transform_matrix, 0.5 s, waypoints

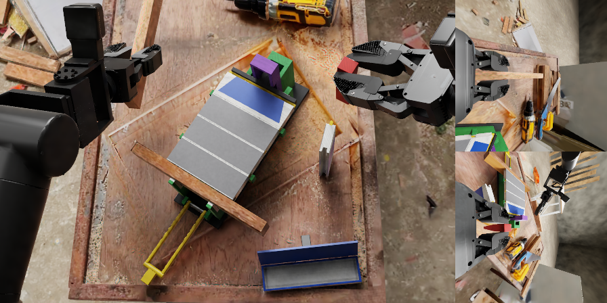R 469 -218 163, 70 57 -42, 63 -77 0, 22. L 664 84 102, 68 -31 -66, -42 -91 -1, 21. Camera 141 -52 849, 36 5 -93, -29 -94 -17
right matrix: 0.326 0.634 0.701 0.469 0.271 -0.773 0.573 -0.218 0.906 0.003 -0.424 0.163; gripper: 0.022
left matrix: 0.598 -0.424 0.680 0.664 -0.285 -0.905 -0.315 0.084 0.749 -0.006 -0.662 0.102; gripper: 0.021

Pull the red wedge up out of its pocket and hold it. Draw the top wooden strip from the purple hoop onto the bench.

right matrix: 0.327 0.634 0.701 0.469 0.271 -0.774 0.573 -0.217 0.905 0.003 -0.425 0.163; gripper: 0.006
left matrix: 0.601 -0.415 0.682 0.686 -0.277 -0.910 -0.310 0.082 0.749 -0.003 -0.662 0.058; gripper: 0.005
